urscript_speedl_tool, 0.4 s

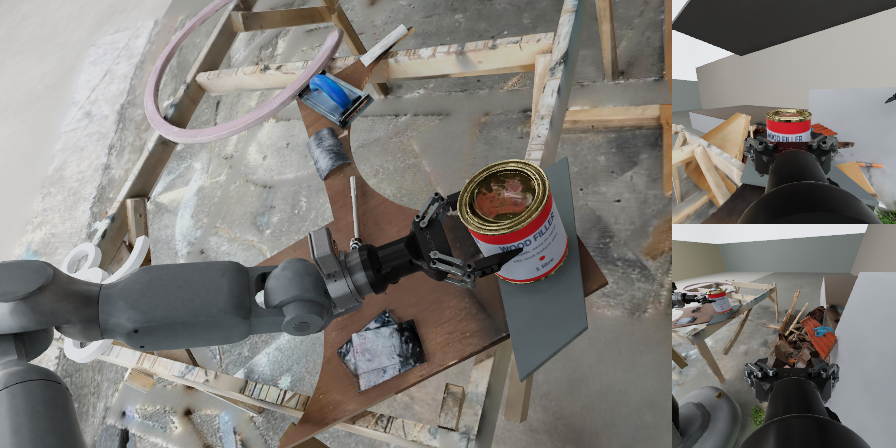R 374 563 -122, 4 59 81, 100 1 -6, 101. L -69 595 418, 98 10 18, 18 -1 -98, 101. Camera 706, -38 71 59, 89 46 0

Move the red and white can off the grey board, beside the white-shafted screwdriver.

speedl(in_tool([0.000, 0.000, 0.000, 0.00, 0.00, 0.00]), a=5) # right
rq_move(0) # right
speedl(in_tool([-0.003, 0.000, 0.001, 0.00, -0.01, -0.01]), a=5) # left
rq_move(105) # left
